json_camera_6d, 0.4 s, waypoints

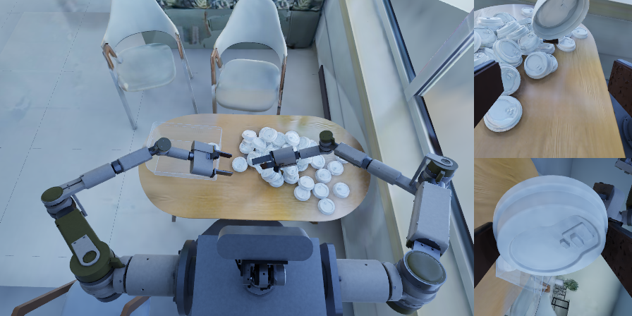R 88 28 1163, -95 23 20, -27 -32 -91, 80. L -35 29 1159, 89 21 40, 5 83 -55, 84. Camera 1268, -1 -43 -90
{"right": {"position": [0.088, 0.028, 1.163], "rotation": [0.144, 0.921, -0.363, -0.267, -0.317, -0.910], "gripper": 0.080}, "left": {"position": [-0.035, 0.029, 1.159], "rotation": [0.452, -0.515, -0.728, 0.054, 0.831, -0.554], "gripper": 0.084}}

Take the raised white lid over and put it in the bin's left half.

{"right": {"position": [0.081, 0.025, 1.146], "rotation": [-0.009, 0.925, -0.381, -0.016, -0.381, -0.924], "gripper": 0.039}, "left": {"position": [-0.014, 0.029, 1.153], "rotation": [0.365, -0.421, -0.830, -0.006, 0.891, -0.455], "gripper": 0.084}}
